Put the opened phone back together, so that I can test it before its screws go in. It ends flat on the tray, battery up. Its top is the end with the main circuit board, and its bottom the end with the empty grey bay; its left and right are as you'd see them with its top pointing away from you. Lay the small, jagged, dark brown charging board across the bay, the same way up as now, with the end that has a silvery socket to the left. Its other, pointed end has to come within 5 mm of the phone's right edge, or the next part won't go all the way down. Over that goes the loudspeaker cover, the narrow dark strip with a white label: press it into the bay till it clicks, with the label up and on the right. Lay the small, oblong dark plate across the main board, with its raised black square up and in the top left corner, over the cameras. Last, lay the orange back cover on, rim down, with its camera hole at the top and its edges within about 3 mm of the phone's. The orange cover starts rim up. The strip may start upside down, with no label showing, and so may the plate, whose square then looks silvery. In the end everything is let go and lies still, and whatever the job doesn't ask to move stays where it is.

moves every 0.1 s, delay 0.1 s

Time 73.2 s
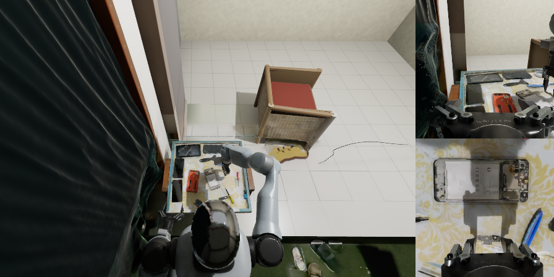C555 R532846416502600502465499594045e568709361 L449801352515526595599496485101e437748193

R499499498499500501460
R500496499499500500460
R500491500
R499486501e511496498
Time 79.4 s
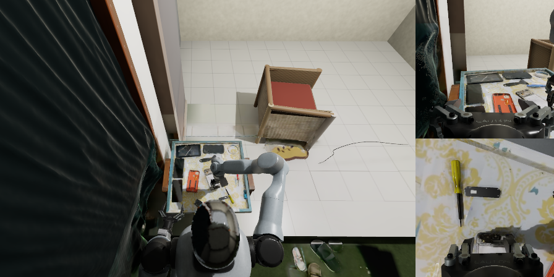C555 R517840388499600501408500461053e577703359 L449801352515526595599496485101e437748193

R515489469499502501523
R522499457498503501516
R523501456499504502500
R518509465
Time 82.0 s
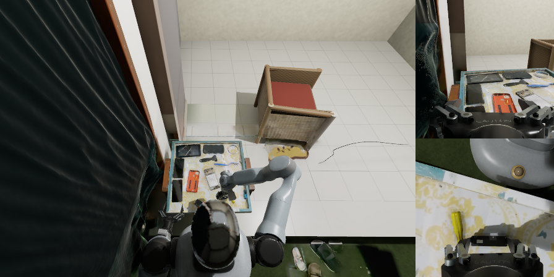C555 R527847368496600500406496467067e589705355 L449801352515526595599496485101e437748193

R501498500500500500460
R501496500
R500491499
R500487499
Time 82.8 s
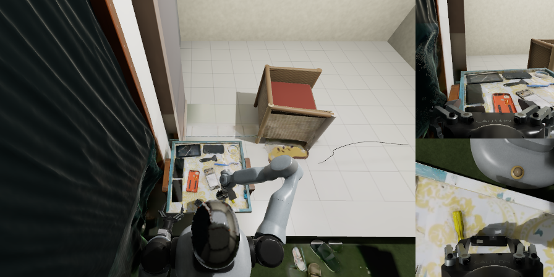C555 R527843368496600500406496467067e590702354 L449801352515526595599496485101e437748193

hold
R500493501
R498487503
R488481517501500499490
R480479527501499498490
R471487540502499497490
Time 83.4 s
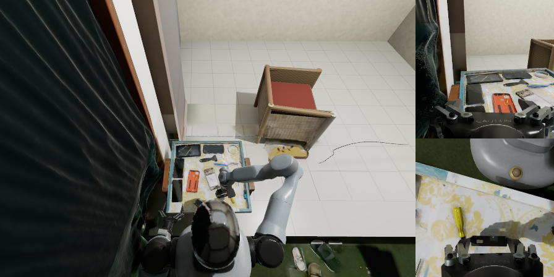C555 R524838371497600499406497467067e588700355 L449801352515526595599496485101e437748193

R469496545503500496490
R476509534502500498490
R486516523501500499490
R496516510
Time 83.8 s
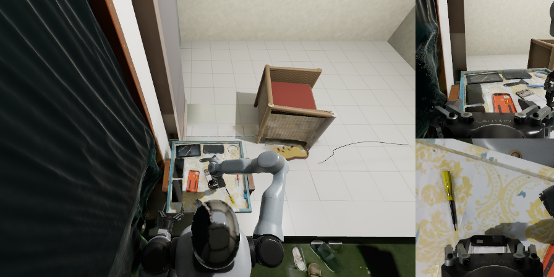C555 R514838385501600502406501466067e575701359 L449801352515526595599496485101e437748193

R498511504e501516501
R500506501e505512500
R499502500
hold
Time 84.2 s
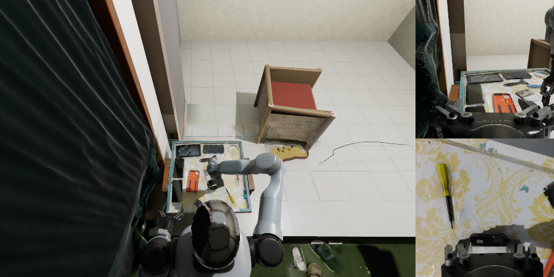C555 R513842386501600501406502466067e574706360 L449801352515526595599496485101e437748193

hold
hold
R501502501
R501505501
R500507500
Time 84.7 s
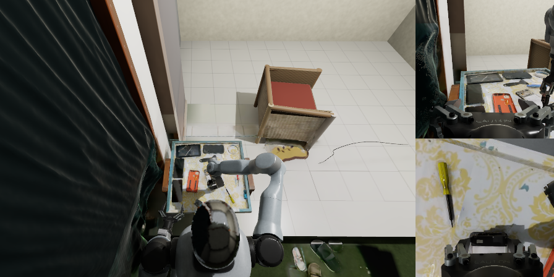C555 R513842387501600502406502466067e574707360 L449801352515526595599496485101e437748193

R500507500
R499506500
R499505499e504510500
R499504499e505510499
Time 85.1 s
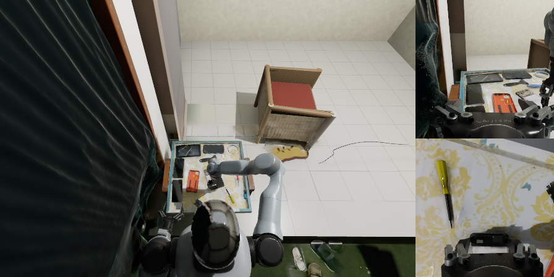C555 R513844387502600502406502466067e574709360 L449801352515526595599496485101e437748193

R500504499
R500503500
R500503500
R500502499
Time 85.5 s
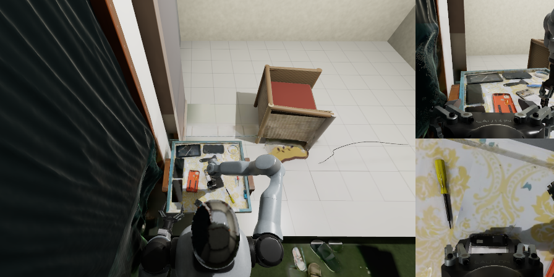C555 R513845387501600502406502466067e575711360 L449801352515526595599496485101e437748193

hold
R500500500
R500499500
R500498499
R500497499
R500497500e505503499
Re504504499
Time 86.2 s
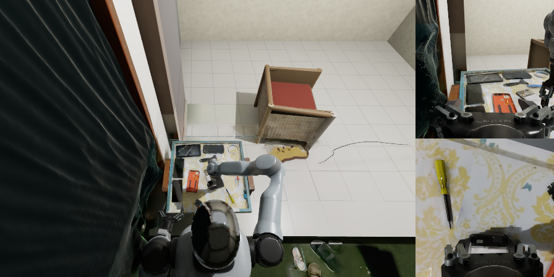C555 R513845387501600502406502466067e575711360 L449801352515526595599496485101e437748193

hold
hold
hold
R499502499500499500514 L500500501500500501500
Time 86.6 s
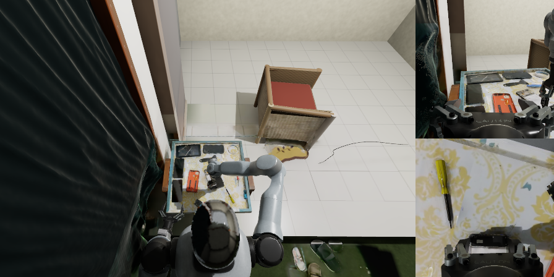C555 R513845387501600502406502466067e576712360 L449801352515526595599496485101e436748194

R499503499500499500512 L501501501499501503500
R499502499500500500509 L504504505497505514500e470503508
L507506509495508524500e460508513
R500493500 L512507515493513531500
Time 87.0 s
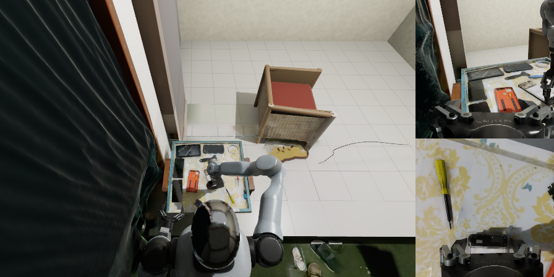C555 R513845387501600502406502466077e576712360 L449804353515532594598511481101e430749196

R500487500 L512508519491516536500
R503475499500501503514 L512506522492519537480
R508467497500502505514 L513507523492521536480
R523467490499506515510 L512509522491523536485
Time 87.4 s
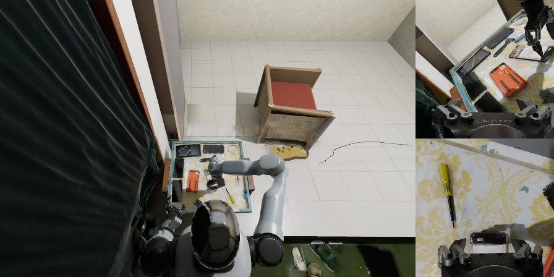C555 R515837387498600502405499468089e586708354 L455810362513555583566557451084e410762215

R533471482498509523500 L513509521491525534500e476537562
R548473477496512526500 L513509517491526533500
R545471474494511529500 L512513514489527533500e476523575
R548471476493512529500 L512513511489530532500
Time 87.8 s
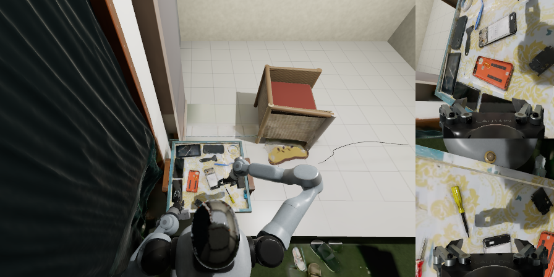C555 R528825380466594501408467480091e614704337 L461814368512570571518568429081e398773239

R549472477492512529500 L513513508489531530500
R546474480492511527500e532494440 L512514505489532528500e496508561
R545477484492510524500e509468474 L513513505490533526500e504508555
R532485492495506514500 L515514502489534523500
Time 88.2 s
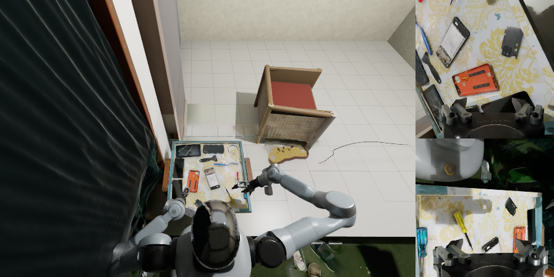C555 R545813370429571499429429498091e634705309 L467820370508584553454550427081e391776270

R524494497497504506500 L515514500488535522500
R508497499499502503500e496488506 L516514496488536520500
R504501500e493487510 L517514493488537518500e491467568
L516514490488538516500
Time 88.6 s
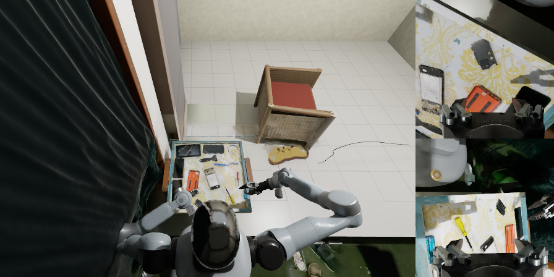C555 R552810368423563500437423504091e634698308 L475826367504594535411519459081e393773294

L514515489488539516500
Re491488512 L517516487488540513500e509471551
Re488484516 L516515490488540511500
L514515492487538508500
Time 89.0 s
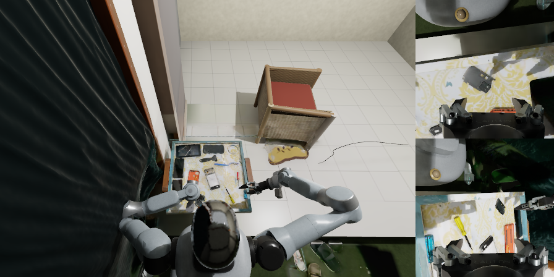C555 R552810368423563500437423504091e632694311 L482832360499599516401497517081e394758319

L514514496488537506500e516438560
Re486484517 L509519500491526503500e515417563
Re482480521 L497525501494518504500e521425550
R503500500 L491523500497508504500
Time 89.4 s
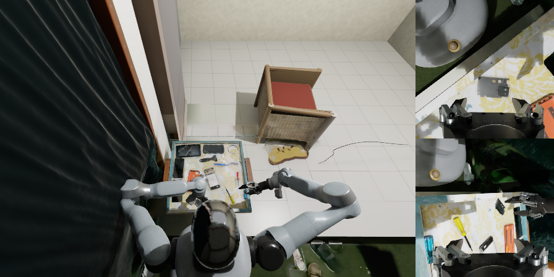C555 R552810368423563500437423504091e629691314 L489838356499600502420498559081e400740338

L494515501
Re487488514 L498507501e505493505
Re487488514 L500502500e505491506
L499500502
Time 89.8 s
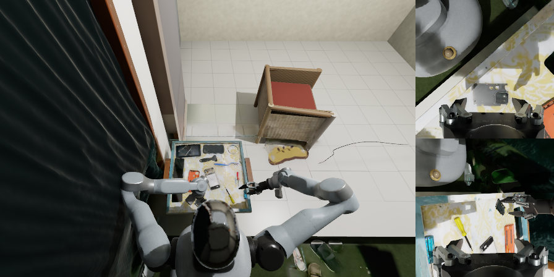C555 R552810368423564500436423504091e626687318 L487843357497600501422497563081e404731344

hold
hold
hold
hold
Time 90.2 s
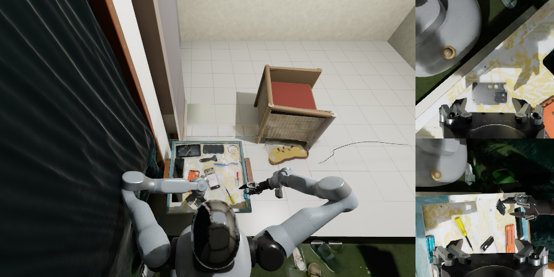C555 R552810368423564500437423504091e625686319 L487843357496600500422497563081e404730344

hold
hold
hold
L500504500
L500508500
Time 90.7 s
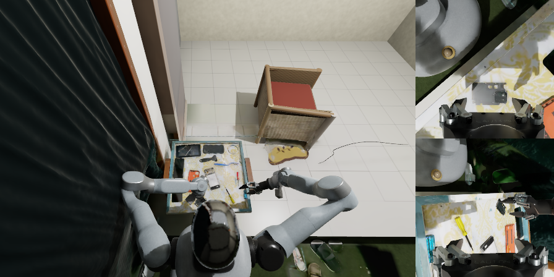C555 R552810368423564500437423504091e625686319 L487843357496600500422497563081e405730344

L499509499e509489508
L499509500e511483511
L498506502
L498505500
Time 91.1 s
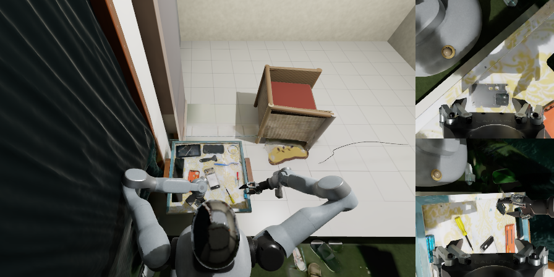C555 R552810368423564500437423504091e625686319 L487847356497600500422497563081e407727346

L500503500501500501460e510485509
L500502500501500501460e513480511
L500500500500500500460
L500500500500500500460
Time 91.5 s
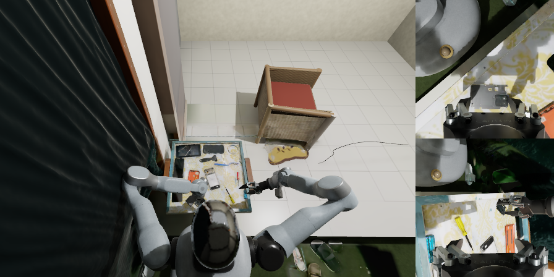C555 R552810368423564500437423504091e625686319 L487848357496600501422496563068e410723348

L499500500500499500460
L499500500500500500460
hold
Le497505497
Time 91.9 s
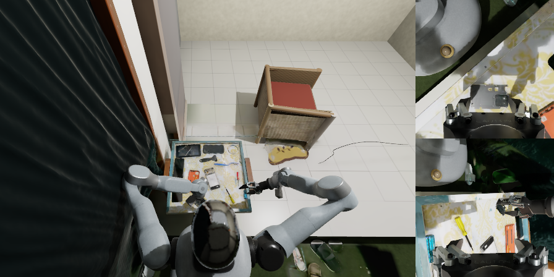C555 R552810368423564500437423504091e625686319 L487848357497600501422497562068e410722349

L499495500
L500489500e505481505
L503476504500498500490e507468506
L503468508500497500490
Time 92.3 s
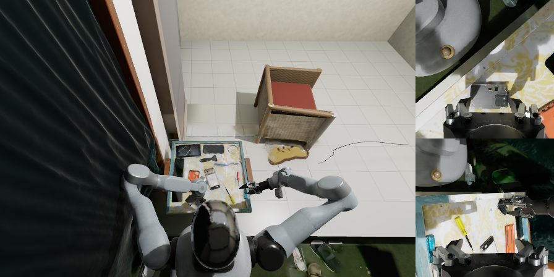C555 R552810368423564500437423504091e625686319 L486845357496600501421497561068e411719349

L508477524501489500490
L512488539501482500490
L514495553501477500490e523495511
L514497561501474500490e526500512
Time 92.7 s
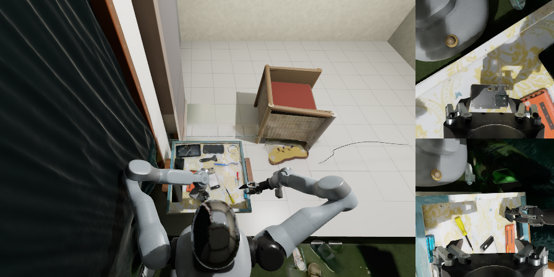C555 R552810368423564500437423504091e625686319 L490837367496600499411497545068e415713352

L513498564501473500490
L514499563501473500490
L515499563501473500490
L515498562501473500490
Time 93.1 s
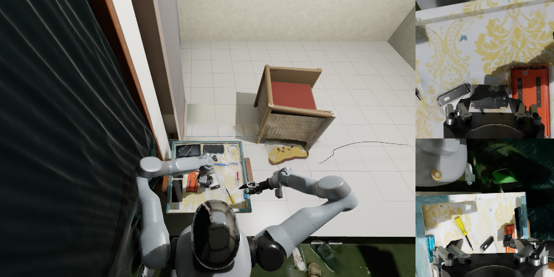C555 R552810368423564500437423504091e625686319 L497837391496600498400496508068e427715356

L513499560501474500490e531528506
L513499557501475500490e534532504
L510507540500481499490
L506511527501488499490
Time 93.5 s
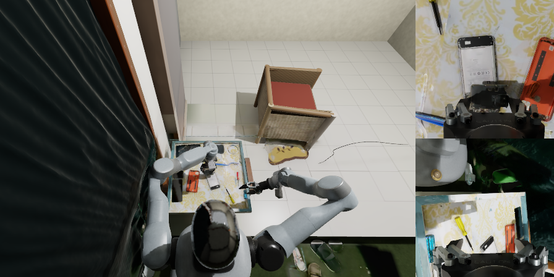C555 R552810368423564500437423504091e625686319 L503838414496600497404495473068e440725358

L501511512500494499490
L502508504
L502503501
L502501499
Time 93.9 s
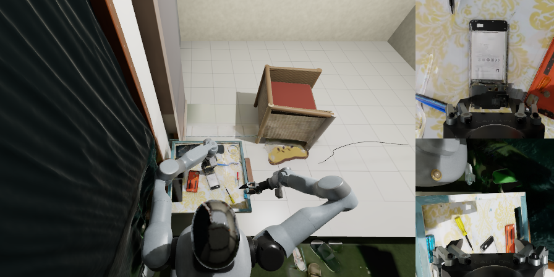C555 R552810368423564500437423504091e625686319 L503842419497600497406496465068e445729358

Le499505499
hold
L502500499
hold
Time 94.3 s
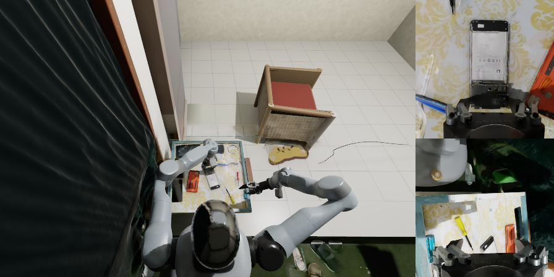C555 R552810368423564500437423504091e625686319 L504842419497600497406496466068e445730358

hold
hold
hold
hold
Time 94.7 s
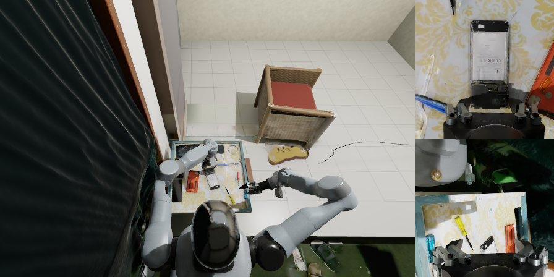C555 R552810368423564500437423504091e625686319 L504842419497600497406497466068e445730358

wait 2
L500503500
L501506500
L502507500
L501507500
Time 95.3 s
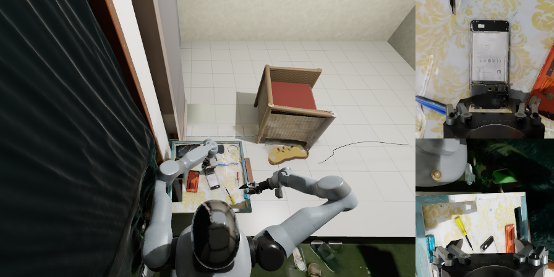C555 R552810368423564500437423504091e625686319 L504843419498600497406497466068e446731358

L500506500
L500505500
L500503500e500509498
L499503500e499509498
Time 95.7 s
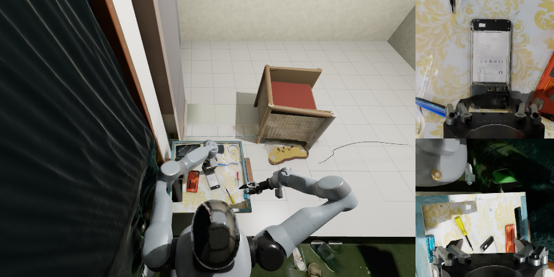C555 R552810368423564500437423504091e625686319 L504845419497600497406496466068e447733358

hold
hold
hold
hold
L500499500500500500514
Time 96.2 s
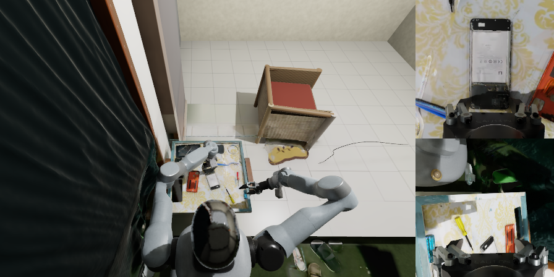C555 R552810368423564500437423504091e625686319 L504846419497600497406496466068e446734357

L500499500500500500510
L500495500500500500508
L500491500
L500481499500501500500
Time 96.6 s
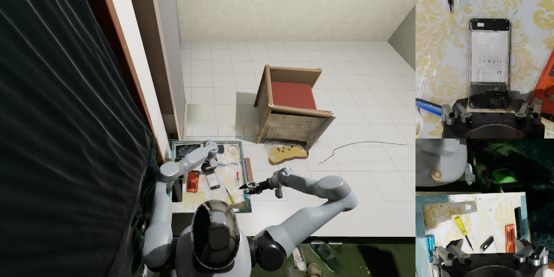C555 R552810368423564500437423504091e625686319 L504844419497600497406496466077e445733357

L498474498
L486481491500507500515
L475492484500512500515
L462499475500516500510e451495490
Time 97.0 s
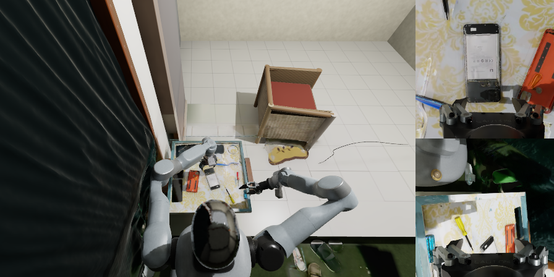C555 R552810368423564500437423504091e625686319 L497837416497600497404496474089e435728357

L457499471500519500500e445495485
L459501471499519499500
L463502472499518499500
L474509480499512500500
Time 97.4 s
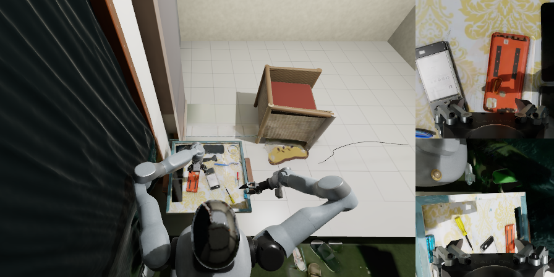C555 R552810368423564500437423504091e625686319 L479837406496600499400496500091e418727352

L485516487499507500500
L496515492500504500500
L497511496e503494502
L502504498e505492504
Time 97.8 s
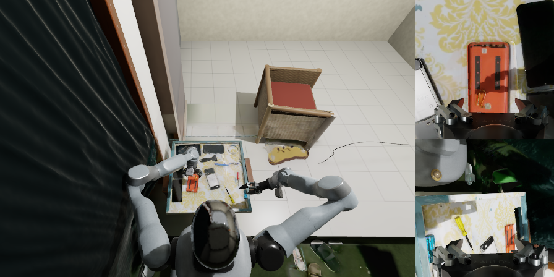C555 R552810368423564500437423504091e625686319 L475843402496600499400496507091e412727349

hold
hold
hold
L500505499
L500508499
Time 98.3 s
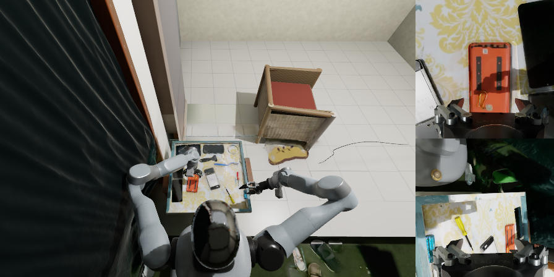C555 R552810368423564500437423504091e625686319 L475843402496600499400496507091e413726350

L499511499
L499511500
L500509500e507494504
L500506500e507491505
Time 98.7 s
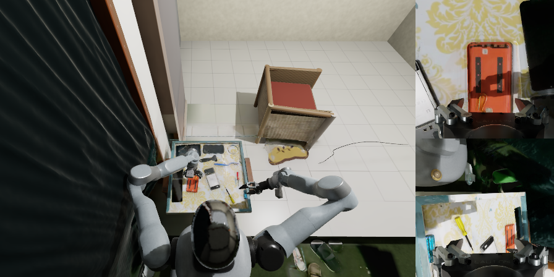C555 R552810368423564500437423504091e625686319 L475847402496600498400496507091e414727350

L499502501500499500460
L499502500499499500460
L500501500500500500460
L500501500500500500460e503496502
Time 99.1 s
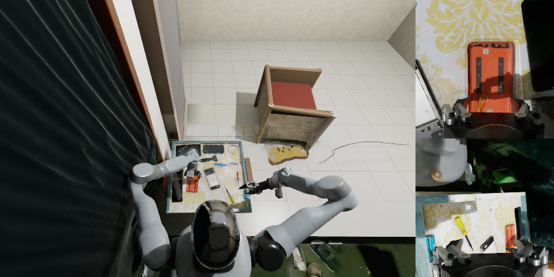C555 R552810368423564500437423504091e625686319 L475848402496600498400496506076e416725351

L500498499500500500460e503493502
L500496499500500500460
L501491500
L501488500
